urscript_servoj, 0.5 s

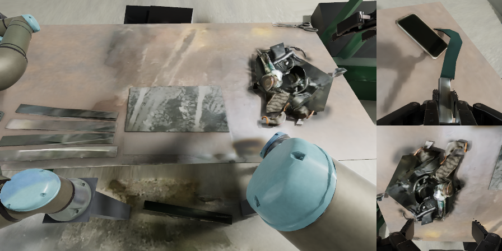R joints 45 -128 112 -96 -71 -41, 370 -497 416, 48 0 -88, -1 100 -1, 87. L joints 112 -20 28 -134 -91 -215, 900 941 91, 55 21 -81, 74 -58 35, 21. Camera -114 0 749, 50 -2 -87, -3 -100 1
servoj([0.7937, -2.2302, 1.9465, -1.6752, -1.2395, -0.7152]) # right
rq_move(1) # right
servoj([1.9523, -0.3427, 0.4972, -2.3475, -1.5840, -3.7538]) # left
rq_move(193) # left

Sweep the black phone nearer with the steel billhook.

servoj([1.9515, -0.4558, 0.7350, -2.4691, -1.5753, -3.7660]) # left
rq_move(255) # left
